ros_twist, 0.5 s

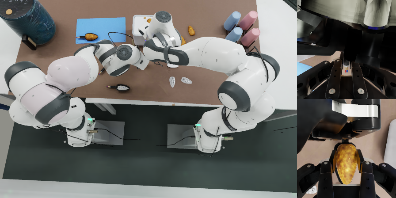R 392 2 109, -2 22 -98, 100 8 0, 39. L 384 39 73, 38 -15 -91, -92 -19 -35, 15. Camera -142 -28 1145, 24 1 -97, 4 -100 0

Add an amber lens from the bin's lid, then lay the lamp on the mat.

right_twist: {linear: {x: -0.003, y: 0.003, z: 0.002}, angular: {x: 0.00, y: 0.00, z: 0.00}}
right_gripper: {position: 0.000}
left_twist: {linear: {x: 0.000, y: -0.001, z: 0.000}, angular: {x: 0.00, y: 0.00, z: 0.00}}
left_gripper: {position: 0.000}
